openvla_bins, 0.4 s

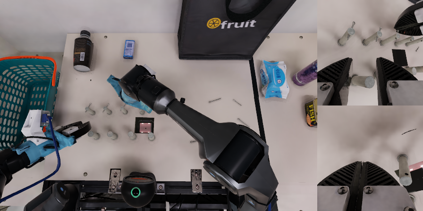R -107 -19 667, -23 13 96, 79 61 11, 0. L -246 66 614, 52 -35 78, 83 -2 -56, 32. Camera 691, -1 -29 -96

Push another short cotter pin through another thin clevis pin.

128 128 128 128 128 128 0 128 128 128 128 128 128 88
